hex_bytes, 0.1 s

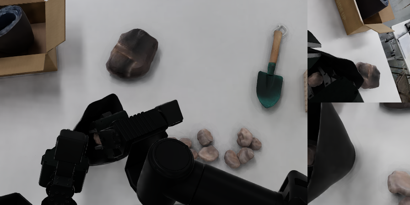R -117 935 229, -45 88 15, 34 32 -88, 31. L -168 878 211, -3 65 76, 96 23 -15, 9. Camera 1031, 0 95 31, 100 0 0

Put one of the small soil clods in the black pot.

8097F38438068087F4FFF800800800800800800FFF
